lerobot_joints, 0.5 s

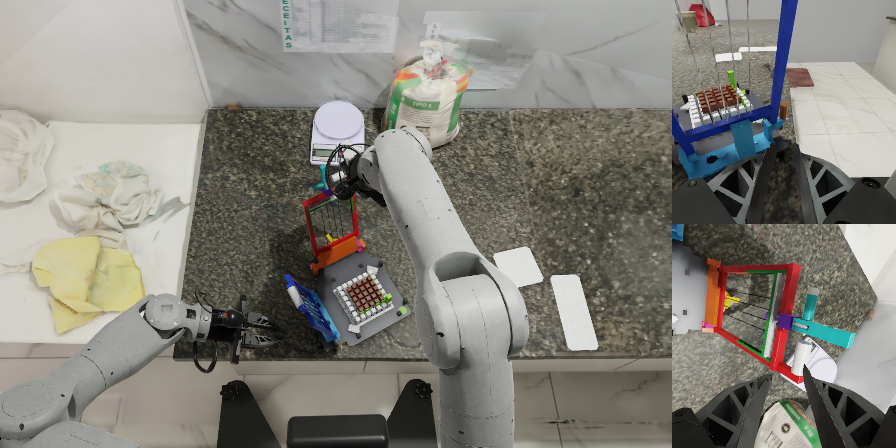R joints 52 -98 -82 -71 74 -25 36, 595 -43 327, 42 24 -88, 67 57 48, 30. L joints 21 -21 17 -95 -57 -22 -51, 330 110 112, -3 -92 -38, -100 4 0, 18. Camera 8 12 1236, 47 -2 -88, -2 -100 2
{"right_j1.pos": 51.5, "right_j2.pos": -97.6, "right_j3.pos": -82.0, "right_j4.pos": -71.0, "right_j5.pos": 74.5, "right_j6.pos": -24.9, "right_j7.pos": 36.4, "right_grip.pos": 36, "left_j1.pos": 20.7, "left_j2.pos": -20.8, "left_j3.pos": 16.6, "left_j4.pos": -94.9, "left_j5.pos": -57.1, "left_j6.pos": -22.0, "left_j7.pos": -51.5, "left_grip.pos": 22}

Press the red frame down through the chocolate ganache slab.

{"right_j1.pos": 48.4, "right_j2.pos": -97.8, "right_j3.pos": -81.2, "right_j4.pos": -67.0, "right_j5.pos": 79.5, "right_j6.pos": -19.5, "right_j7.pos": 39.1, "right_grip.pos": 36, "left_j1.pos": 20.7, "left_j2.pos": -20.8, "left_j3.pos": 16.6, "left_j4.pos": -94.9, "left_j5.pos": -57.1, "left_j6.pos": -22.0, "left_j7.pos": -51.5, "left_grip.pos": 23}
